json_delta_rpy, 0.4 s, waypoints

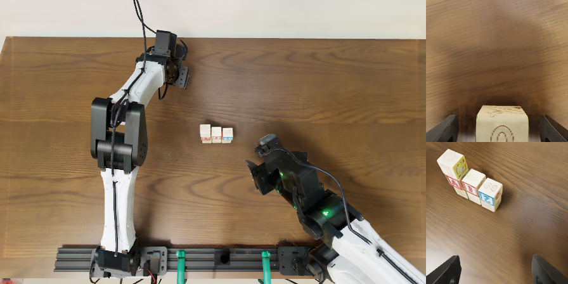R 254 -91 138, 66 38 -65, 50 -87 0, 54. L 580 148 20, 45 -12 -89, -26 -97 0, 60. Camera 68 33 790, 34 -1 -94, 0 -100 1

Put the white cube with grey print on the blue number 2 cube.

{"right": {"rotation": {"roll": 0.0, "pitch": 0.0, "yaw": -0.1}}, "left": {"position": {"x": -0.1, "y": -0.4, "z": -0.4}, "rotation": {"roll": -0.1, "pitch": 0.0, "yaw": -0.1}, "grip": 0.22}}
